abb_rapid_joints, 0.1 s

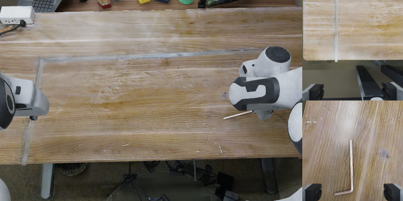R joints -26 14 16 -141 -9 154 -59, 477 -322 118, 0 0 -100, 98 21 0, 78. L joints 10 -35 14 -148 8 114 63, 329 405 364, -1 -1 -100, 0 -100 1, 78. Camera -33 59 1137, 46 -2 -89, -4 -100 0
T_ROB_R: MoveAbsJ [-25.8,14.3,16.2,-140.7,-9.1,154.3,-58.9], vmax, fine, tool0;
T_ROB_R: g_MoveTo 78.0;
T_ROB_L: MoveAbsJ [10.3,-34.5,13.8,-148.5,8.1,114.0,63.1], vmax, fine, tool0;
T_ROB_L: g_MoveTo 78.0;

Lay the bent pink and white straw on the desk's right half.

T_ROB_R: MoveAbsJ [-25.7,14.8,16.1,-140.4,-9.2,154.4,-58.8], vmax, fine, tool0;
T_ROB_R: g_MoveTo 77.7;
